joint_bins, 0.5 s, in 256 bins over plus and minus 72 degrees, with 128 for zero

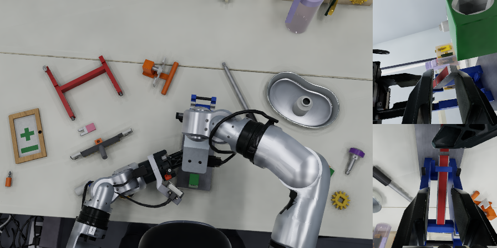R joints -110 -34 97 10 -5 -17 68, 311 -17 101, 23 -4 -97, 8 100 -2, 24. L joints -14 21 -11 0 90 -47 15, 267 -12 66, 44 -90 -1, 23 12 -97, 22. Camera 68 2 925, 29 1 -96, 5 -100 0

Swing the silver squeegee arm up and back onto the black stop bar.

120 123 123 123 138 127 137 81 128 128 128 128 128 128 128 66
